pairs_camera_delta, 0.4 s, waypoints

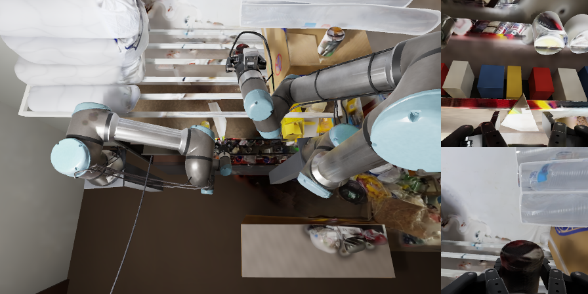R 79 -340 754, -8 -76 65, 100 -9 3, 53. L 14 -51 1489, -7 -64 77, -100 8 -3, 63. Camera 1434, 0 -28 -96

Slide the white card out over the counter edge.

R: position x=+0 y=+0 z=+0 grip=-41 | L: position x=+2 y=+8 z=+2 rotation rx=+7.3 ry=-21.0 rz=+13.9 grip=-1
